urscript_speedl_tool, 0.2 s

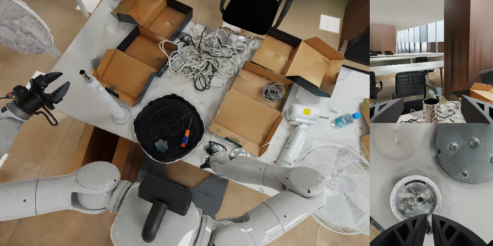R 145 1073 122, -6 99 16, 92 0 39, 5. L -450 615 373, 75 -7 66, 66 0 -75, 60. Camera 1120, 0 95 31, 100 0 0

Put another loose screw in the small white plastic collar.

speedl(in_tool([0.036, -0.013, -0.002, -0.03, -0.01, 0.19]), a=5) # right
rq_move(253) # right
speedl(in_tool([0.000, 0.000, 0.000, 0.00, 0.00, 0.00]), a=5) # left
rq_move(85) # left
